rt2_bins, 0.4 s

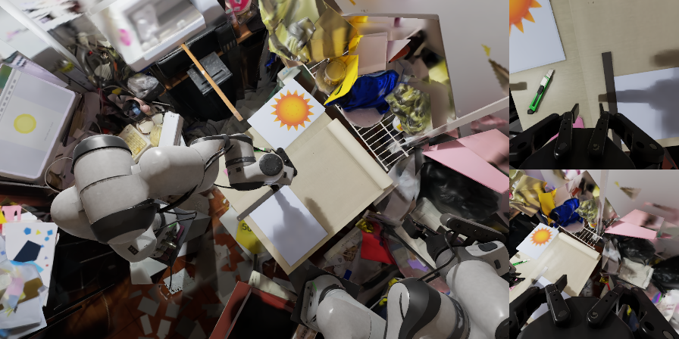R 350 -432 405, 49 0 -87, 3 -100 2, 88. L 347 28 66, 2 -1 -100, -60 -80 -1, 46. Camera 201 26 1142, 14 6 -99, 38 -92 0

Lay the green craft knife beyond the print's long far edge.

0 128 128 128 128 128 128 0 173 171 122 128 128 60 124
